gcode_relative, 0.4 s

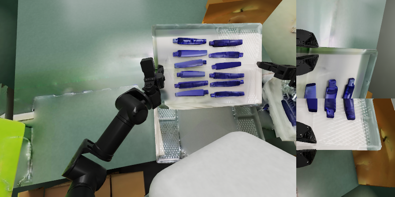R 515 -577 142, 77 12 -62, -4 -97 -23, 12. L 590 -54 146, 82 -28 -50, -17 -95 25, 13. Camera 162 71 859, 35 -7 -93, -19 -98 0

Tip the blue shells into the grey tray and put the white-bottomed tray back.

T1 G91 G1 X-10.4 Y1.8 Z24.6 A-1.2 B-9.0 C0.0 S0.0
T2 G91 G1 X-11.4 Y1.5 Z25.5 A-1.4 B-9.2 C0.2 S0.0
